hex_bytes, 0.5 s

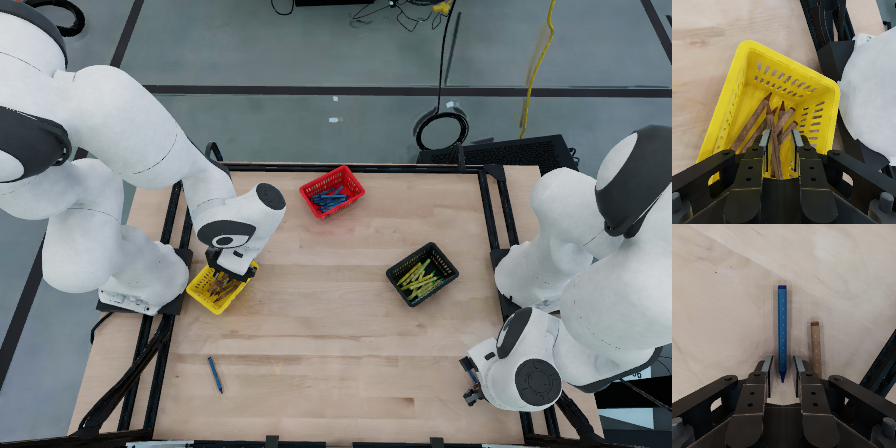R 334 994 56, 6 100 3, 89 -7 45, 18. L -295 957 317, -49 84 -23, -85 -41 32, 19. Camera 1016, -1 90 44, 100 1 0

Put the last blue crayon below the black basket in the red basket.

800800800800800800C958618665D080A808808C87
